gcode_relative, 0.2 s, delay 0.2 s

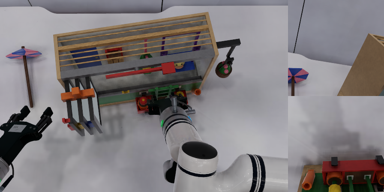R 381 -43 122, 57 8 -81, -15 99 -1, 37. L 330 238 190, 81 -31 -50, -16 -93 33, 53. Camera 156 4 868, 30 0 -96, -1 -100 0

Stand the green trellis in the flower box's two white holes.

T1 G91 G1 X-0.3 Y0.2 Z-3.3 A0.0 B0.0 C0.0 S26.3
T2 G91 G1 X0.0 Y0.0 Z0.0 A0.0 B0.0 C0.0 S53.7
